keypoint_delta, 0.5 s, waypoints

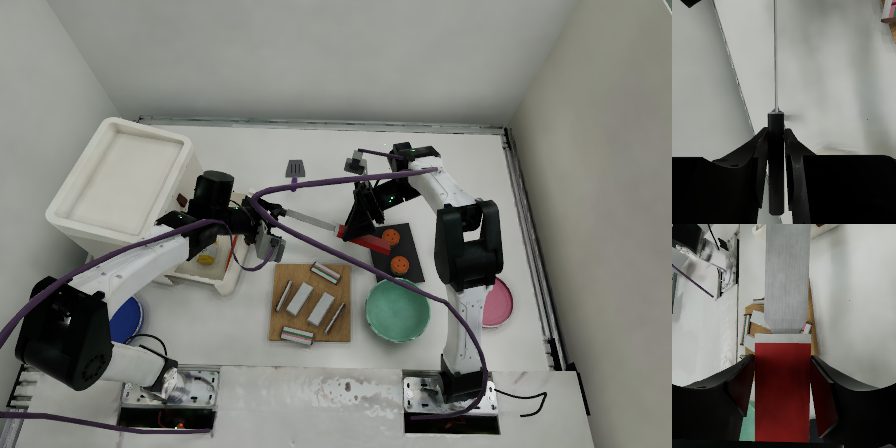R 42 821 424, -89 39 -24, 8 66 75, 50. L -120 791 452, 76 56 33, -31 75 -58, 14. Camera 963, 2 88 47, 100 -2 0

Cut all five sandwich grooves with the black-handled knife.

R481487506497494512487471493 L525500486515484488507505473
